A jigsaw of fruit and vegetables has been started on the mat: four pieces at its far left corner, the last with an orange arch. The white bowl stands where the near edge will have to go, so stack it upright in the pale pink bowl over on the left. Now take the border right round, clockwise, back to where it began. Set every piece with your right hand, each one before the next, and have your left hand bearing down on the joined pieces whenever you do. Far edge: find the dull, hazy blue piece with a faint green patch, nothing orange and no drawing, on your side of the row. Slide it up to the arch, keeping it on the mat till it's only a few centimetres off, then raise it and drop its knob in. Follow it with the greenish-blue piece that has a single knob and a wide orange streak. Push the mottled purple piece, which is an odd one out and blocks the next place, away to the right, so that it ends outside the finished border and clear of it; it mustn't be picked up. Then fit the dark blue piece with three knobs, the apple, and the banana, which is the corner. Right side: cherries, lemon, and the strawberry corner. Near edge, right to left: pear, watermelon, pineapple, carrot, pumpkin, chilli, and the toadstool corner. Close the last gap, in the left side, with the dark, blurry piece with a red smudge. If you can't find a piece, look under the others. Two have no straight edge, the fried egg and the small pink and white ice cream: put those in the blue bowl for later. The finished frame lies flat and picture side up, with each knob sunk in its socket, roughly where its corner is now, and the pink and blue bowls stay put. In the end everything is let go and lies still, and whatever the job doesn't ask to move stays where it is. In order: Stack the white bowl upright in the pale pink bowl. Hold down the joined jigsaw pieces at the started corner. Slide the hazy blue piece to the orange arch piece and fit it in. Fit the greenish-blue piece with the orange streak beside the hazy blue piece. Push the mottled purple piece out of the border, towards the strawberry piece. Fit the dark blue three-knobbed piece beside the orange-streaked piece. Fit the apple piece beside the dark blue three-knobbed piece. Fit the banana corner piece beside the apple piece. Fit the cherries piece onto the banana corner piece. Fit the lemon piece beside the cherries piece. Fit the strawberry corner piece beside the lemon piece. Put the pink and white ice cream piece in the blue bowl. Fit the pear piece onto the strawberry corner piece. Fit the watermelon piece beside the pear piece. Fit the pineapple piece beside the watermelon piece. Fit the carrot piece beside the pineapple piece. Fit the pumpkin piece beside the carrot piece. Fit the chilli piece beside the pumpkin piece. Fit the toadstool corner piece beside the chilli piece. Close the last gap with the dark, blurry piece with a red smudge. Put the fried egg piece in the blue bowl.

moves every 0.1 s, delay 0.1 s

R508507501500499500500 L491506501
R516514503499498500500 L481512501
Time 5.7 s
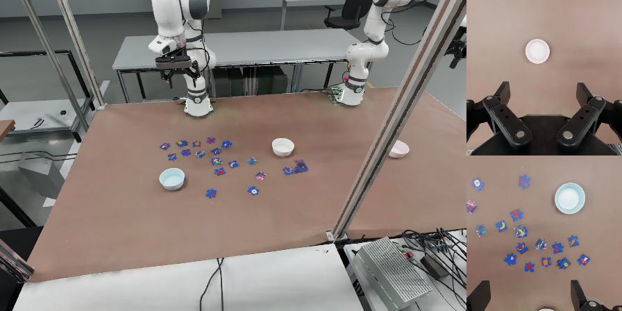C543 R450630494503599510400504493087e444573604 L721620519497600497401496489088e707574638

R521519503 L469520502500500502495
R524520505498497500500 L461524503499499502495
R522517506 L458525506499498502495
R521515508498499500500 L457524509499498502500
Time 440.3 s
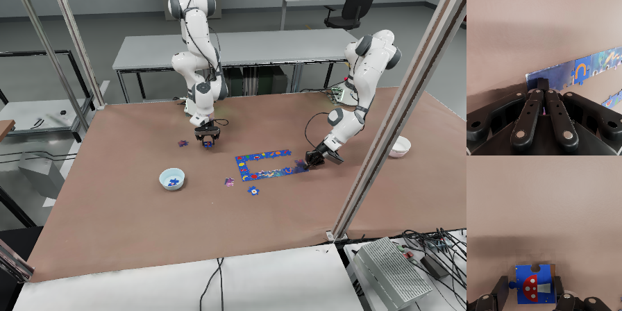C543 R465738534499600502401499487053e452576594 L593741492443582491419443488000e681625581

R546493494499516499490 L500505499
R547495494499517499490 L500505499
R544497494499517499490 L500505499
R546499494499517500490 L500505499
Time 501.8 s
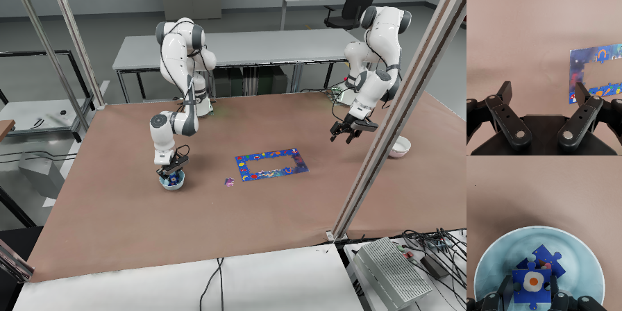C543 R426740469500600501428501431044e440599559 L628702496475597497404474486084e687593602

R501499488
R500501492
R500502496
hold
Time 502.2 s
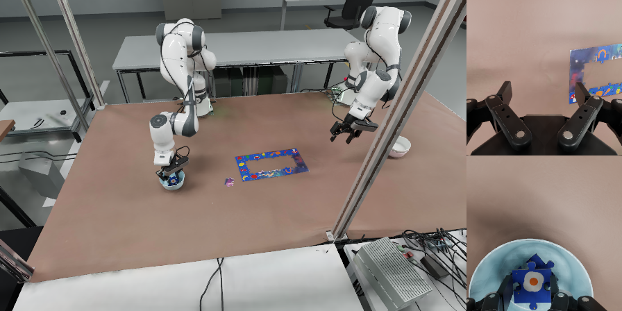C543 R427739466500600499428500431044e440600558 L628702496475597497404474486084e687593602

hold
R500498502
R500498503
R500498503
R500498503
R500498503
R500498503
R500498502
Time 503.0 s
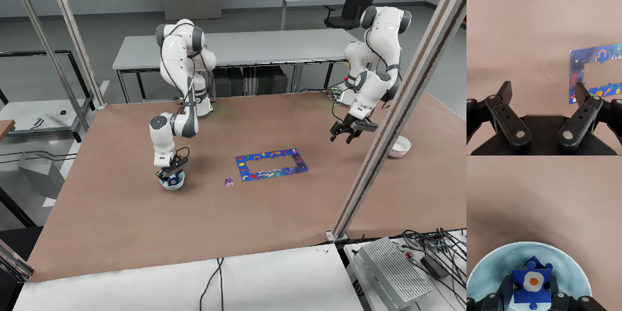C543 R427740465500600500428500431044e440601557 L628702496475597497404474486084e687593602

R500497502
R500497501
R500497501
R500497501
R500498501
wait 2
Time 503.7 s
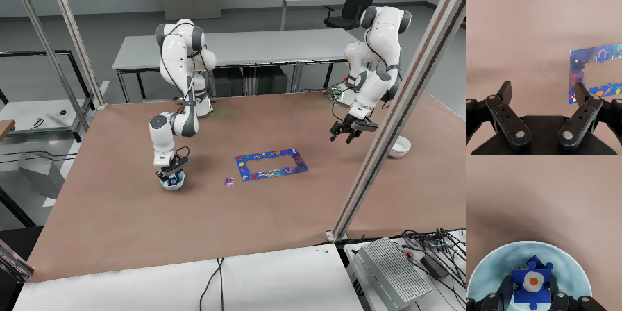C543 R427739465501600500428500431044e440600558 L628702496475597497404474486084e687593602

hold
hold
R500501502500500501514
R500501502500500501508
R500501502500500501508
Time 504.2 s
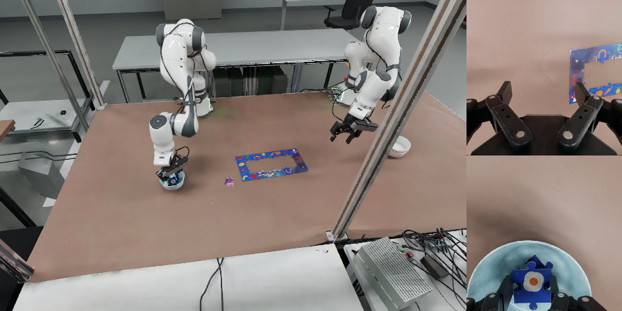C543 R427739465501600500428500431047e440600558 L628702496475597497404474486084e687593602

hold
hold
hold
hold
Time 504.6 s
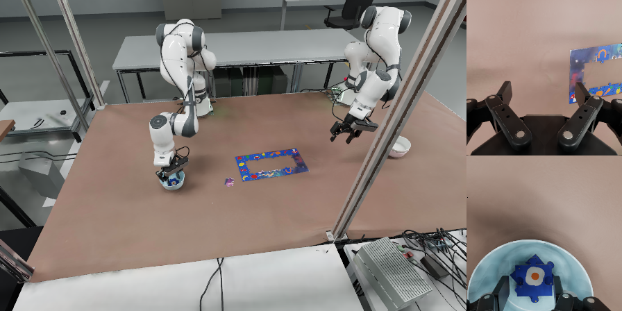C543 R427739466501600500428501431051e440600558 L628702496475597497404474486084e687593602

hold
hold
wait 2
R499484499
R498469499
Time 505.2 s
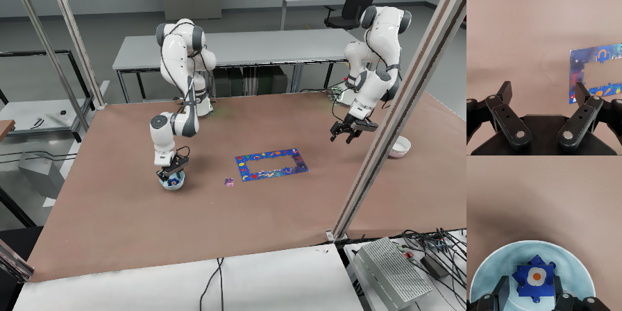C543 R427739466501600500428500431051e441600558 L628702496475597497404474486084e687593602

R503454502
R509444507501501500500
R522453514502503500505
R533465519502504501505
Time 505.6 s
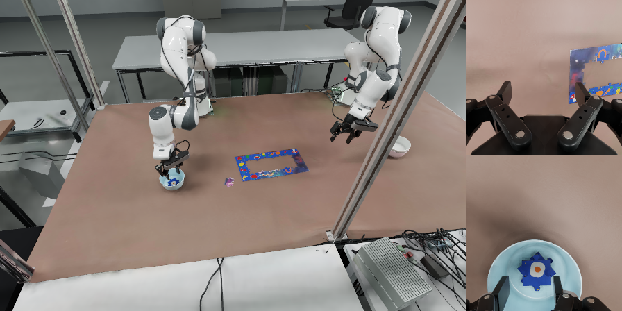C543 R429727465501600498428499430051e442595563 L628702496475597497404474486084e687593602

R539478522502504501500
R531490518502503501500
R530492517502503501500
R530490516502504501500
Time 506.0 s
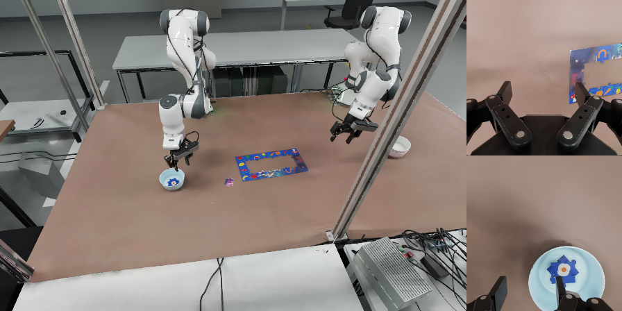C543 R441719470501600499426500432056e445588570 L628702496475597497404474486084e687593602

R534487516502505501500
R528488513501504501500
R530487515501503501507
R532486516501504501507
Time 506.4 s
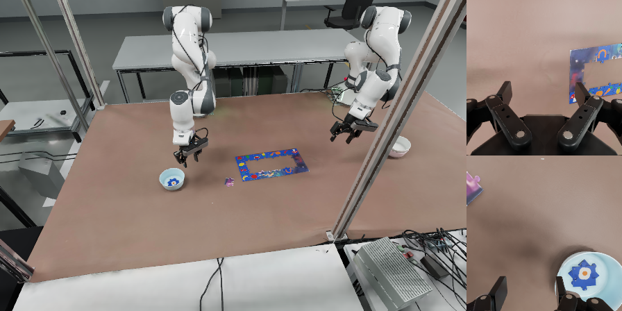C543 R451716473501600499424500435057e448586574 L628702496475597497404474486084e687593602

R536485517502504501507
R530487514502503501500
R531486514501503501500
R533486514501504501500
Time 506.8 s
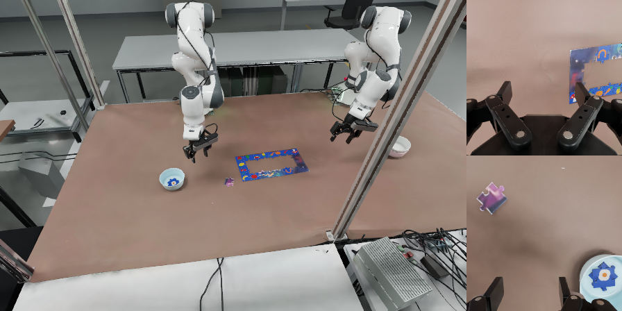C543 R461713478501600499423500437063e451583578 L628702496475597497404474486084e687593602

R537485516501504501500
R530487513501503501500
R531486514501503501508
R532486514501504501508
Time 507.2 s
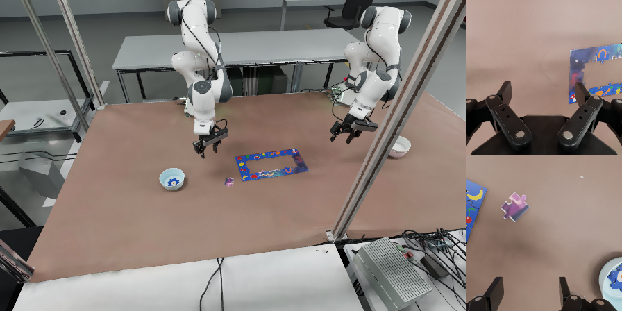C543 R472710482501600499421500439064e453581582 L628702496475597497404474486084e687593602

R536484515501505501507
R529487512501504501500
R530486513501503501500
R532486513501504501500
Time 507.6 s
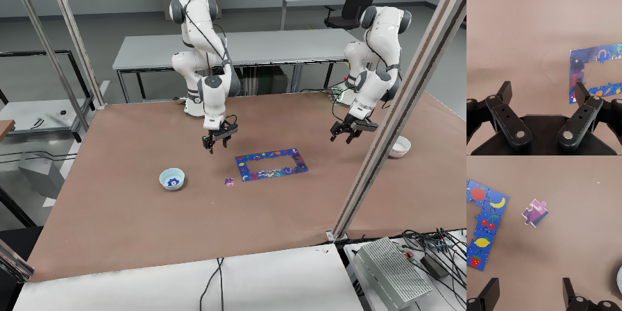C543 R483706486501600499419500441071e454580586 L628702496475597497404474486084e687593602

R536484514501504501500
R529487511501503501500
R531486512501503501508
R532485512501504501508
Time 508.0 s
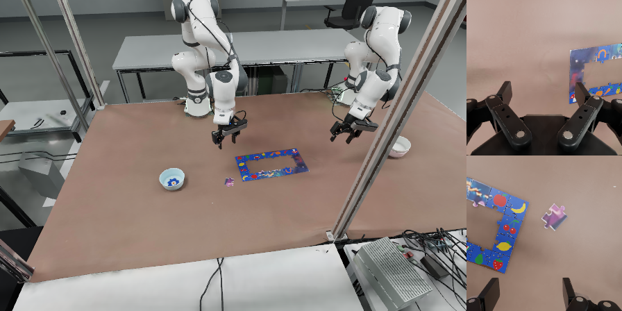C543 R493703490501600499417501444072e456579589 L628702496475597497404474486084e687593602

R537484513501505501508
R530486509501504502500
R532485508501503502500
R535484507501504502500
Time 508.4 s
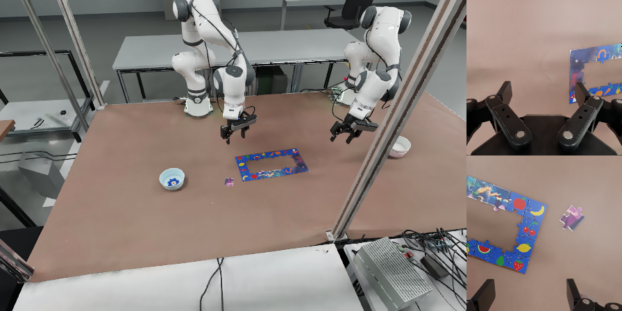C543 R504700495501600499416501446080e457578591 L628702496475597497404474486084e687593602

R538482507501504501500
R531485504501503501500
R528486503501503501506
R525487501501503501506
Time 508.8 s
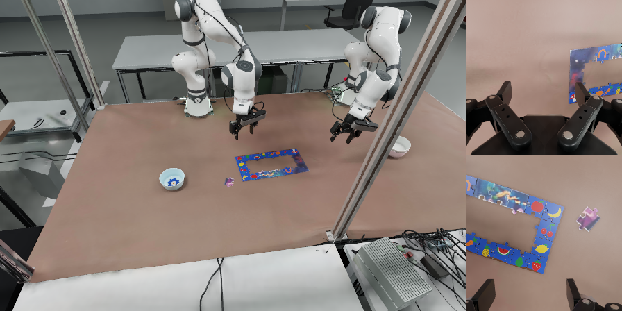C543 R514696499501600499414501448080e459578593 L628702496475597497404474486084e687593602

R523487500501503501506
R522488500501503502500
R517490498501502502500
R514492497
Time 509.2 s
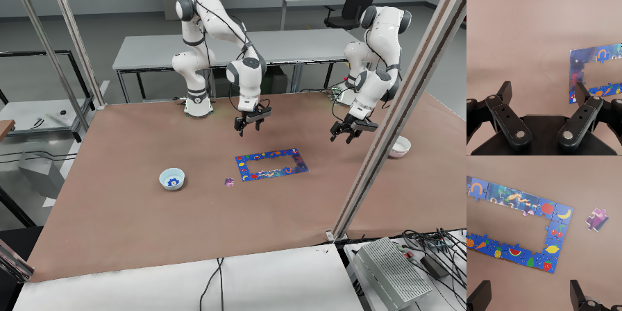C543 R520694502501600499413501450086e460577594 L628702496475597497404474486084e687593602

R513493496501502501500
R512493496
R513493496
R513493497
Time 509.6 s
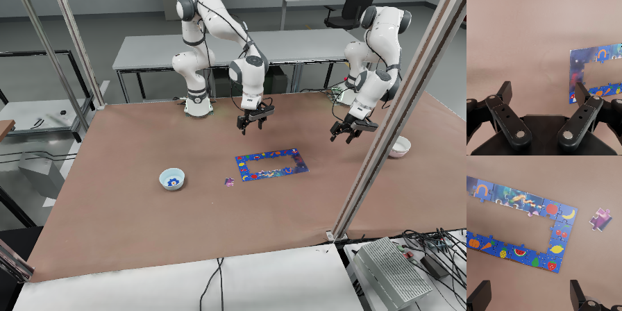C543 R522693502501600499413501450086e460577594 L628702496475597497404474486084e687593602

R514493497
R512494496501502501500
R509495495
R507496494
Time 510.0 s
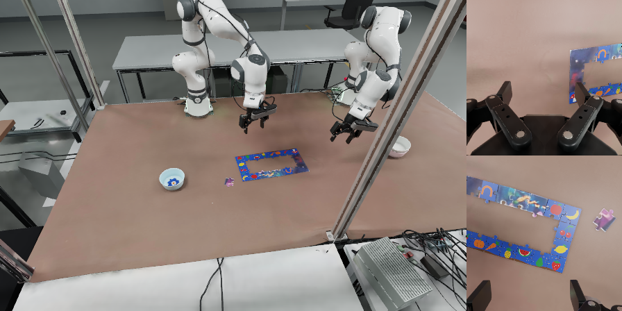C543 R525692504501600499413501451086e461577594 L628702496475597497404474486084e687593602

R505496493
R505496493
R505497493
R505498493
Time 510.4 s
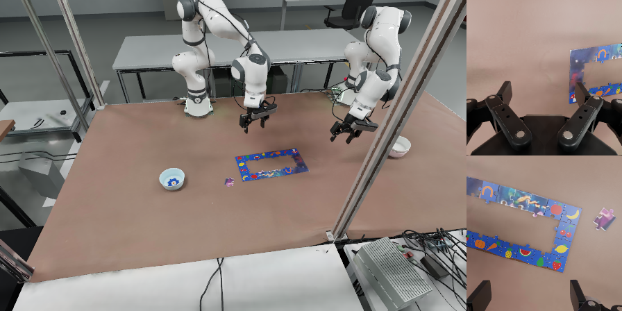C543 R525691504501600500413501452086e461578594 L628702496475597497404474486084e687593602

R505501494
R503503495
R501504496
R500503498
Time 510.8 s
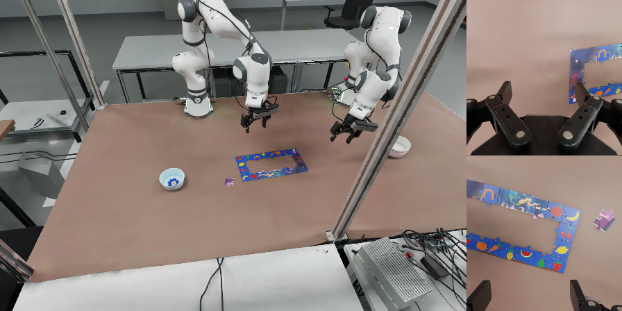C543 R527690502500600500412500452086e461578593 L628702496475597497404474486084e687593602

hold
R498499500
R498498501
R499498501
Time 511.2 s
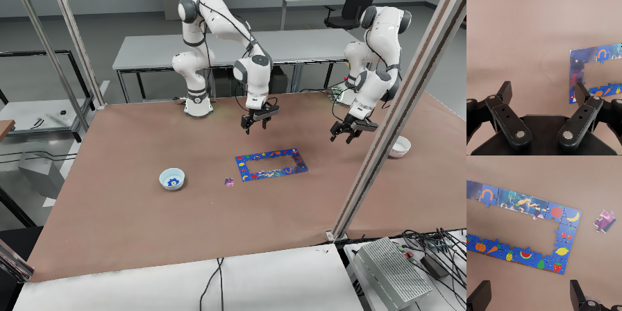C543 R527691502500600500412500452086e462579592 L628702496475597497404474486084e687593602

R499498501
R499498502
R499498502
R499498502
R499498501
R499498501
R499498501
R498499502
